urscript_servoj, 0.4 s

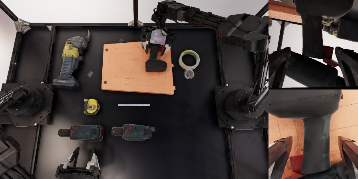R joints -44 33 -8 23 81 -131, 238 -92 64, -46 9 -88, 17 99 1, 60. L joints -55 35 0 37 108 21, -192 177 103, 89 -7 -45, -2 98 -19, 60. Camera -147 -15 819, 27 2 -96, 2 -100 -1
servoj([-0.7670, 0.5779, -0.1360, 0.4018, 1.4208, -2.2833]) # right
rq_move(3) # right
servoj([-0.9666, 0.6149, 0.0036, 0.6430, 1.8782, 0.3594]) # left
rq_move(2) # left

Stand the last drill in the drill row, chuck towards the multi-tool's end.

servoj([-0.7537, 0.6092, -0.1306, 0.4040, 1.4206, -2.2811]) # right
rq_move(0) # right
rq_move(0) # left
